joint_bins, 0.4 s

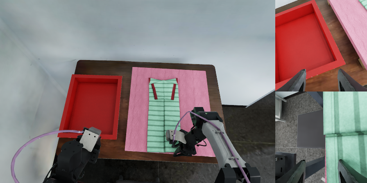R joints 5 99 69 -83 -33 -87, 209 -139 130, -38 52 -77, 90 3 -43, 40. L joints -11 37 47 -51 0 10, 220 209 244, 75 -14 -65, -29 -95 -14, 39. Camera 101 24 951, 43 3 -90, 7 -100 0

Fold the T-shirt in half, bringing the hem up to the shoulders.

128 127 123 132 128 128 49 128 128 128 128 128 128 115
